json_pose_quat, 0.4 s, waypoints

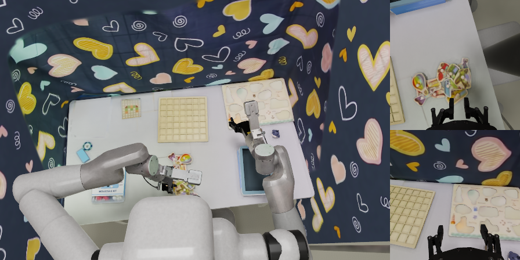R 463 -245 156, 81 8 -58, 12 -99 3, 70. L 254 35 124, -3 -29 -96, -97 23 -4, 19. Camera 27 -40 1206, 36 -2 -93, -9 -100 -2
{"right": {"position": [0.463, -0.245, 0.156], "rotation": [0.015, -0.886, -0.060, -0.460], "gripper": 0.070}, "left": {"position": [0.254, 0.035, 0.124], "rotation": [0.103, 0.610, -0.779, 0.107], "gripper": 0.019}}

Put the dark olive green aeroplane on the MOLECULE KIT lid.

{"left": {"position": [0.235, 0.016, 0.120], "rotation": [0.075, 0.530, -0.842, 0.073]}}
